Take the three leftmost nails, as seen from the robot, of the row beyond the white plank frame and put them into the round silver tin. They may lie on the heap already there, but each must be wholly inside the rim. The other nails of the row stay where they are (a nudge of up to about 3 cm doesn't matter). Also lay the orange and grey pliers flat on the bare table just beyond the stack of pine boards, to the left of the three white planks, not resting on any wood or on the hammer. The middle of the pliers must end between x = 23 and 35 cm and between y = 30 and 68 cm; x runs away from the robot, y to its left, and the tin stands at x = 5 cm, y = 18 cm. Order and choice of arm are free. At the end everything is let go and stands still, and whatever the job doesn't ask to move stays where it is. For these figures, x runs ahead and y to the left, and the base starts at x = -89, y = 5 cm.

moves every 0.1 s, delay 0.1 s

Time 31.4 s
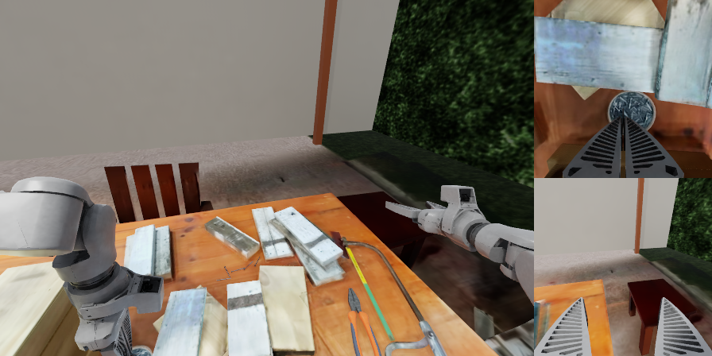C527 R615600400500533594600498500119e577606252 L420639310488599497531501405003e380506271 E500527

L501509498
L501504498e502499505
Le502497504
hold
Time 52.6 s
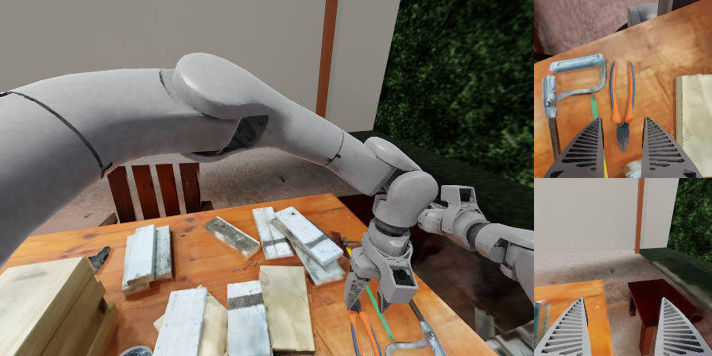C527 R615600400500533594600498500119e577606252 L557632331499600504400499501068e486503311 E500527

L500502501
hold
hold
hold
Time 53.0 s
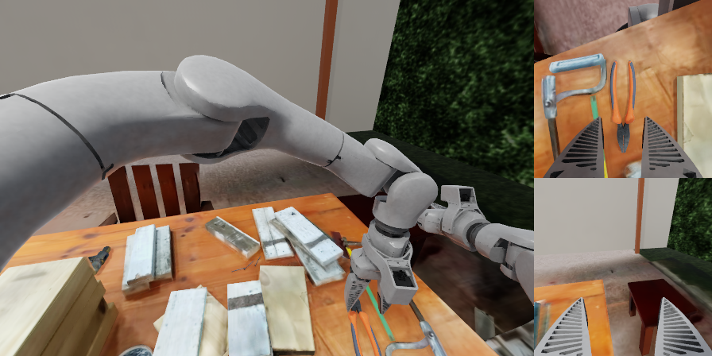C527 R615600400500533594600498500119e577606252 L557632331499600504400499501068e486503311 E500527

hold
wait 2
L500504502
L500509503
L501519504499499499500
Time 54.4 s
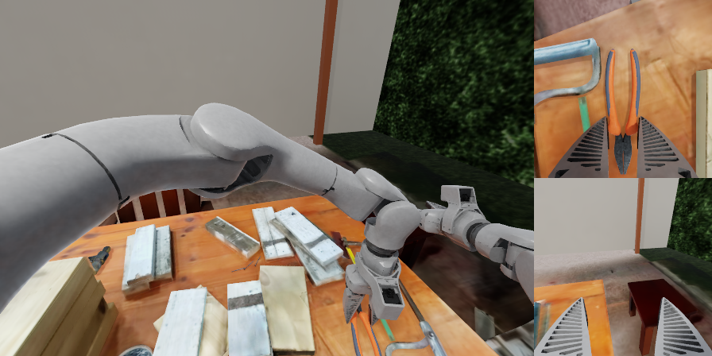C527 R615600400500533594600498500119e577606252 L557647333500600503400500501050e487515313 E500527

L499500501500499500460
L499500501500499500460
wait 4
L499492501
L499483501
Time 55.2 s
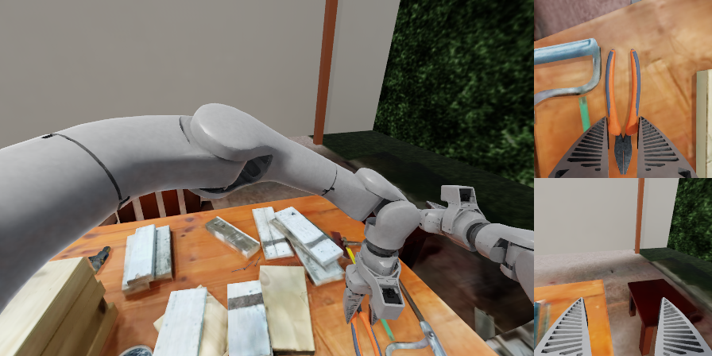C527 R615600400500533594600498500119e577606252 L557646333500600503400500501050e487514313 E500527

L497462503501498500490
L493447505501497500490
L481445513501492501490
L470450518501487501490
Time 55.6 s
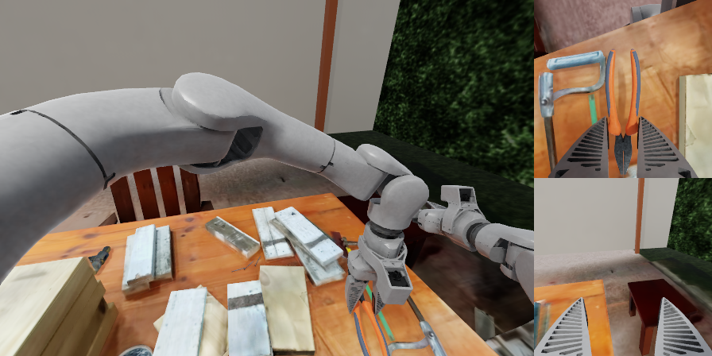C527 R615600400500533594600498500119e577606252 L555632333500600502400500498050e482505314 E500527

L459461522501481500490
L453469525501478500490
L450477526501477500490
L450482526501477500490e463472496
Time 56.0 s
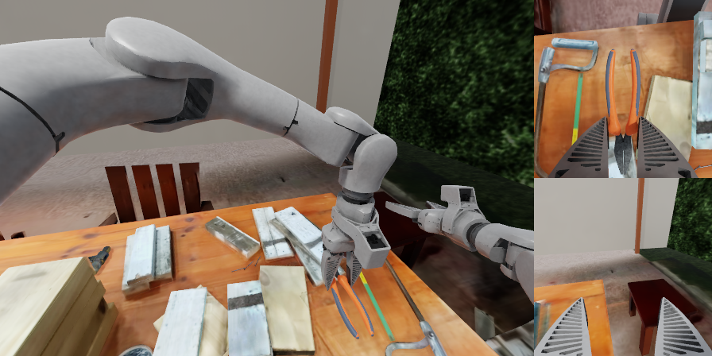C527 R615600400500533594600498500119e577606252 L539618340498600502404499473050e467493316 E500527

L448486525501477500490e465474494
L450486526502477499490
L449489524501477499490
L448491523501477500490
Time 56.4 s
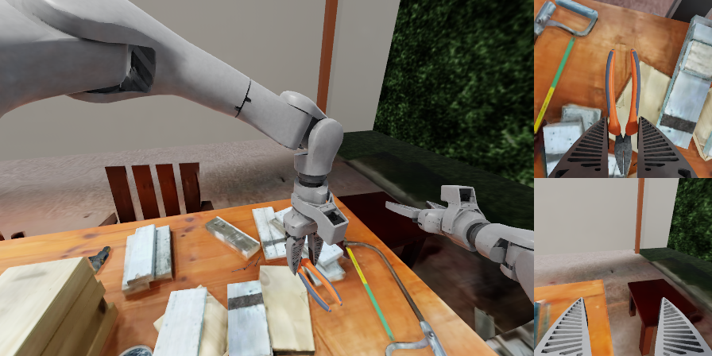C527 R615600400500533594600498500119e577606252 L518614349497600502417499444050e453485315 E500527

L447492522501477500490
L448492521501477499490
L447493521500477499490
L446493521500478499490
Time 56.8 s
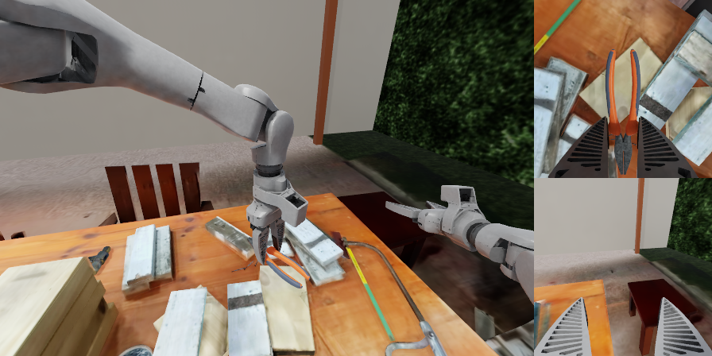C527 R615600400500533594600498500119e577606252 L496613357497600501439499421050e438482313 E500527

L445494520501478500490
L445495518501478500490
L445495517501479499490
L444495517501480499490
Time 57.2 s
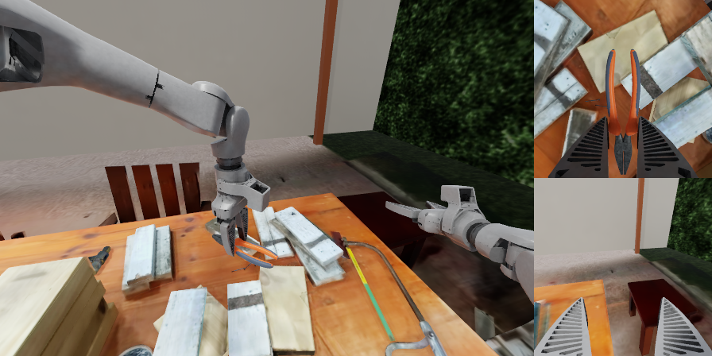C527 R615600400500533594600498500119e577606252 L473612364496600500465499406050e426482309 E500527

L442495515500481499490
L441495513500481499490
L439495511501482500490
L438495510501483500490
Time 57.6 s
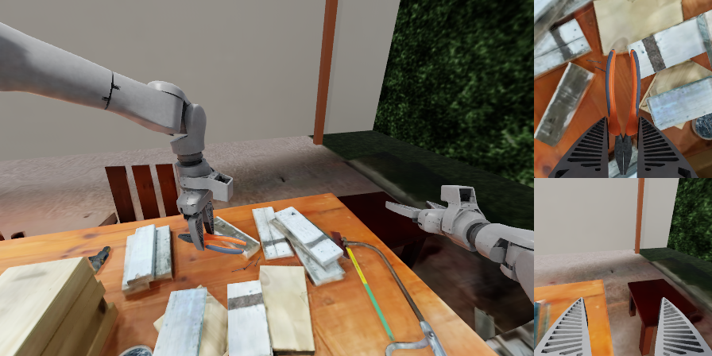C527 R615600400500533594600498500119e577606252 L449612369497600499490499401050e414483304 E500527

L436495507500484500490
L435496505501486499490
L437496501501488499490
L436496499501489499490
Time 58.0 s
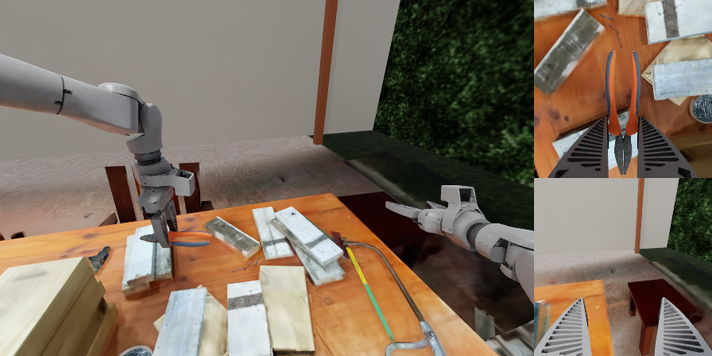C527 R615600400500533594600498500119e577606252 L423612371496600499511499401050e404486298 E500527

L436496497501491499490
L436496494501492499490
L436496492501493499490
L436497490501494499490e485508485
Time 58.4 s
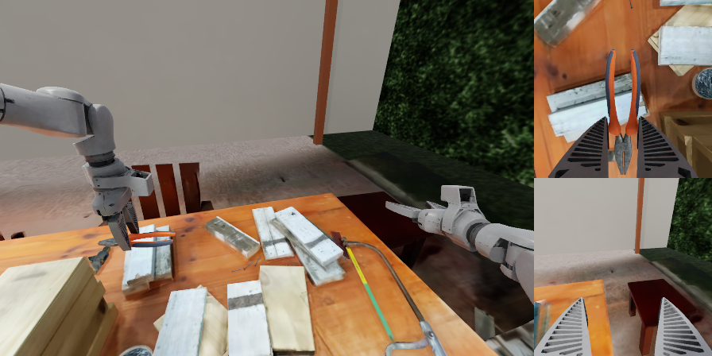C527 R615600400500533594600498500119e577606252 L395612368496600498523499403050e395489291 E500527

L435499487500495499490
L435498488501497499490
L436503484501497499490
L436507480500497499490
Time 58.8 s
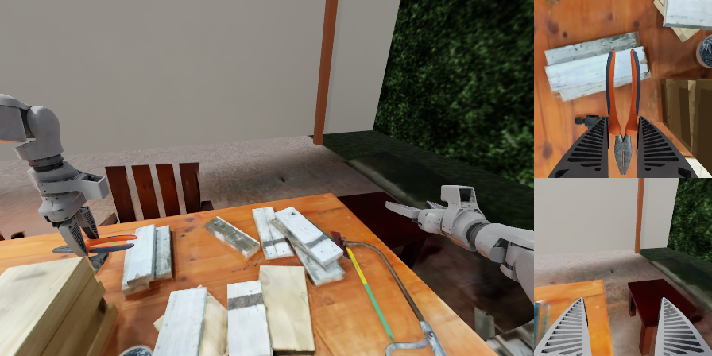C527 R615600400500533594600498500119e577606252 L368612363496600498529500404050e390493286 E500527

L441512477
L444516474
L457517477
L466517479
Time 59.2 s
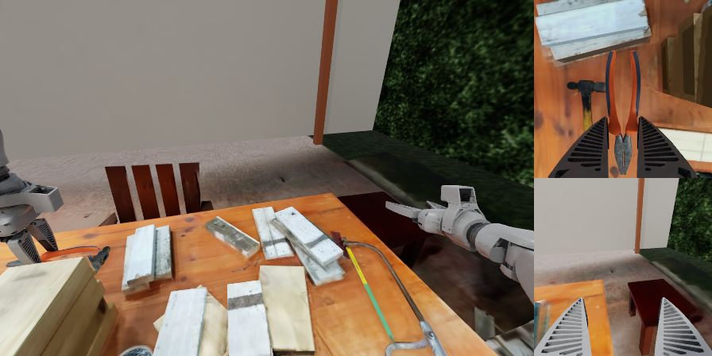C527 R615600400500533594600498500119e577606252 L345616355497600499531500405050e387500286 E500527

L480513486
L488510491
L496505497
hold
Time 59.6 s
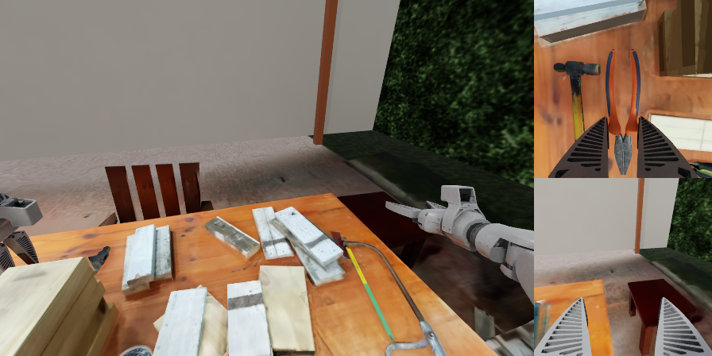C527 R615600400500533594600498500119e577606252 L337621349497600497531499405050e386505288 E500527

L502500502
L502499502
L502499502
L501499502
L501499502
hold
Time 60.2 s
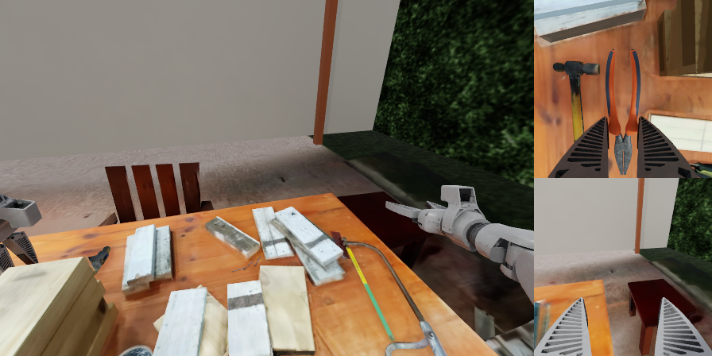C527 R615600400500533594600498500119e577606252 L337621349497600498531499405050e386506288 E500527

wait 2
L500505500
L500511500
L500524499500499500490
L500535499
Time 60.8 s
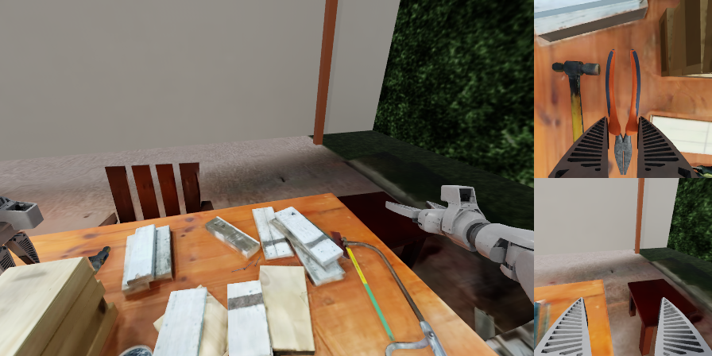C527 R615600400500533594600498500119e577606252 L337624350497600499531500405050e387507289 E500527

L499541496
L499543495
L499537495
L499531494
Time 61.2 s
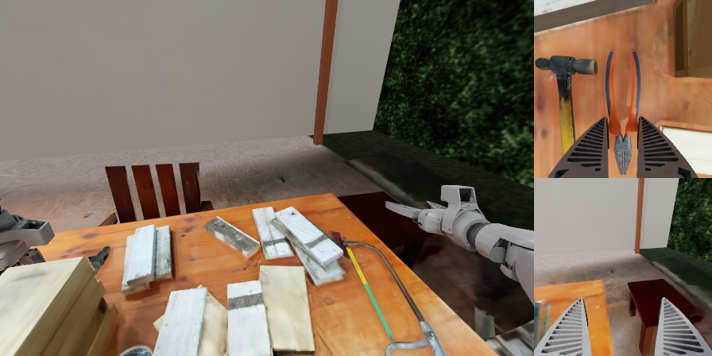C527 R615600400500533594600498500119e577606252 L337639350498600500532500405050e388515294 E500527

L499521495
L499514496
L499506498
L500502499
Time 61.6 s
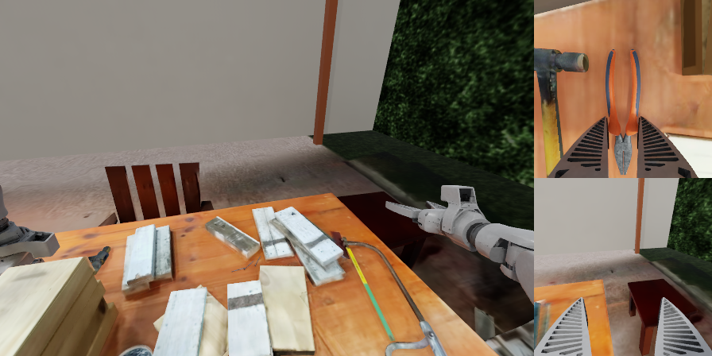C527 R615600400500533594600498500119e577606252 L337646349497600498532499405050e390521297 E500527

L500500500
hold
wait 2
L499500500500500500518
L499500499500500500518
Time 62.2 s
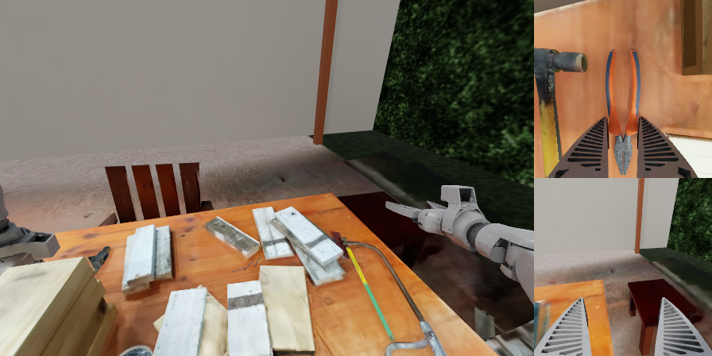C527 R615600400500533594600498500119e577606252 L337646349497600498532499405050e390521297 E500527

L500501499500500500517
hold
hold
hold
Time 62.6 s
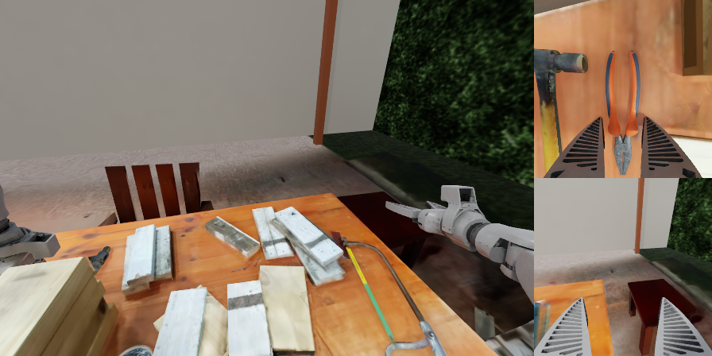C527 R615600400500533594600498500119e577606252 L337646349497600499532499405066e390520297 E500527

hold
L499491499
L500481500
L501461502
L501445502
L501444506
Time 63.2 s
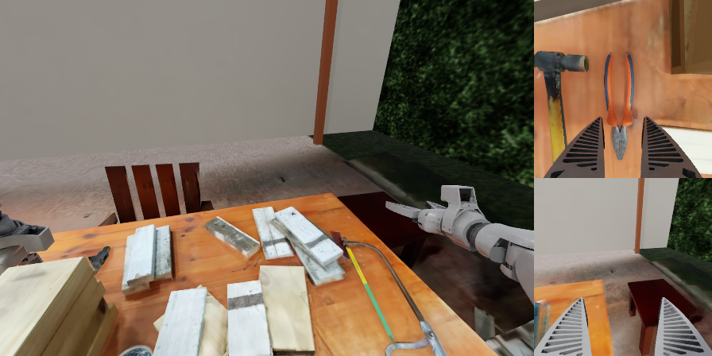C527 R615600400500533594600498500119e577606252 L336637348497600497532498405066e388514293 E500527

L502450507
L501467504
L501478504
L500490500
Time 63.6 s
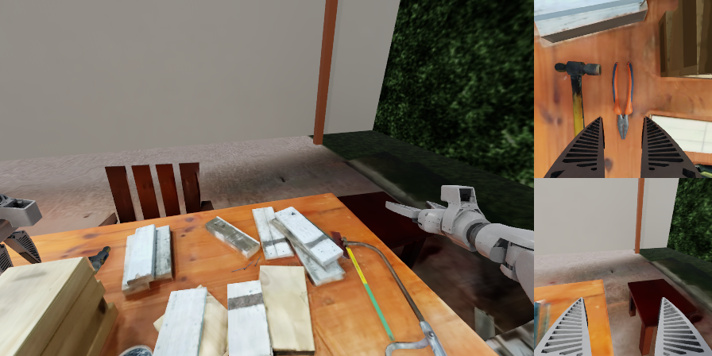C527 R615600400500533594600498500119e577606252 L337620349497600499532500405066e386505287 E500527

L500497499
L500500498
L500500498
L500500498
L500500498
hold
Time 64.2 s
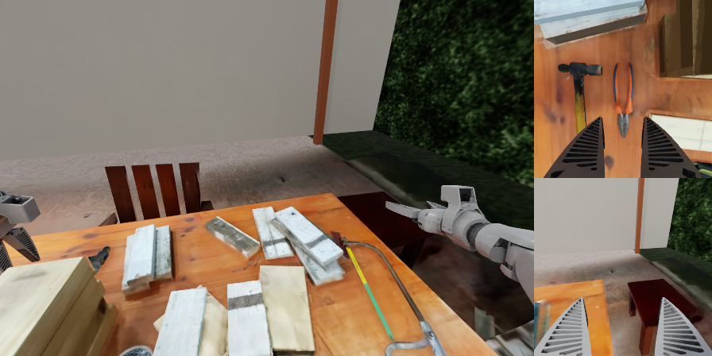C527 R615600400500533594600498500119e577606252 L337619350497600499532500405066e386504287 E500527

hold
hold
hold
hold
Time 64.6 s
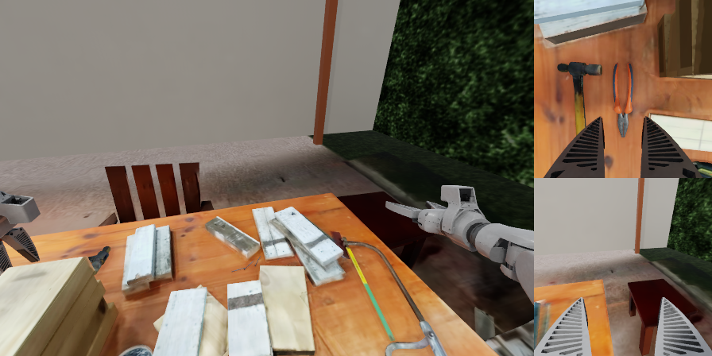C527 R615600400500533594600498500119e577606252 L337619349497600499532500405066e386504287 E500527

hold
hold
hold
hold
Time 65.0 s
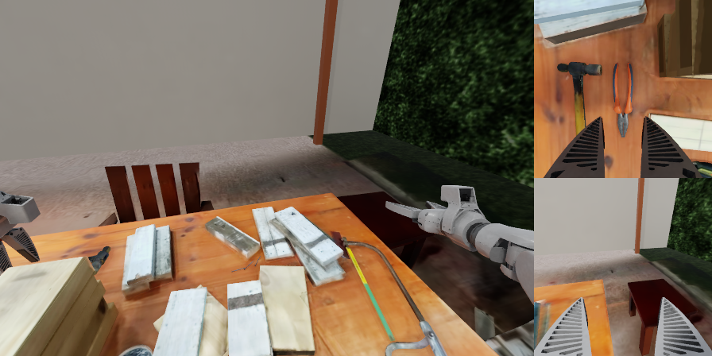C527 R615600400500533594600498500119e577606252 L337619349497600499532499405066e386504287 E500527

hold
hold
hold
hold
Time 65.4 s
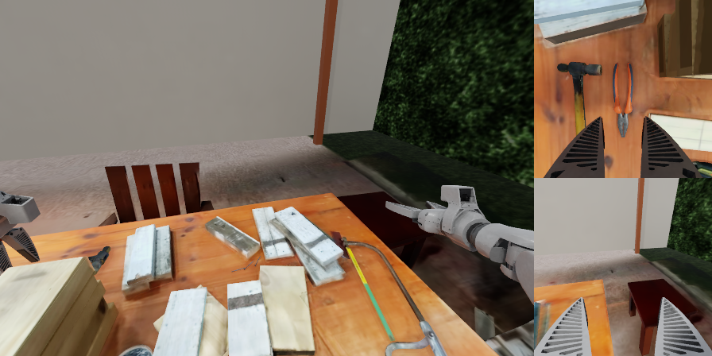C527 R615600400500533594600498500119e577606252 L337619349497600499532499405066e386504287 E500527

done
